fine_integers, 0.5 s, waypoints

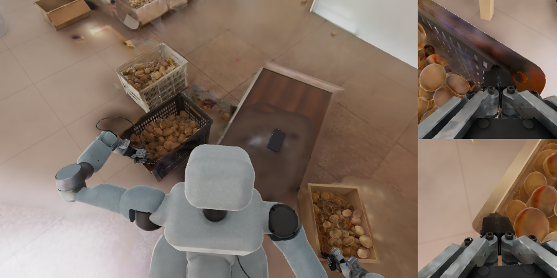R -37 -575 184, 45 32 -83, 59 -81 0, 0. L 364 360 269, -6 -72 -69, -100 9 0, 0. Camera -171 17 1520, 50 2 -86, 7 -100 1
-3669,-57485,18448,-27087,-8871,-8167,0,36384,36017,26896,16583,-18148,7066,0

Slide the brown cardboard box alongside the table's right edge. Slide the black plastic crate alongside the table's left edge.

-4862,-54506,17872,-26616,-8780,-7917,0,34101,33438,26781,16044,-17980,6908,0
